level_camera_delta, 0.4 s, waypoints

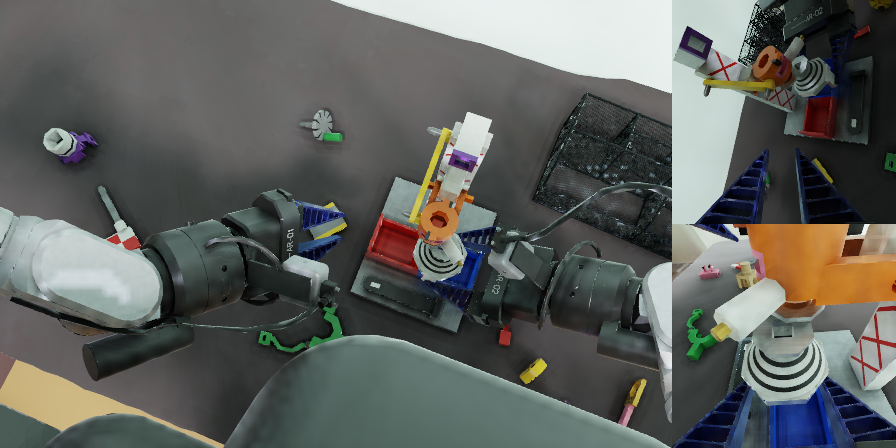R 137 840 238, -84 41 35, 38 0 92, 63. L 1 738 250, 78 50 38, -8 68 -73, 29. Camera 892, 0 95 33, 100 0 0

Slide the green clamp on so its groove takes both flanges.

R484500509500500500490 L512553483492493565499
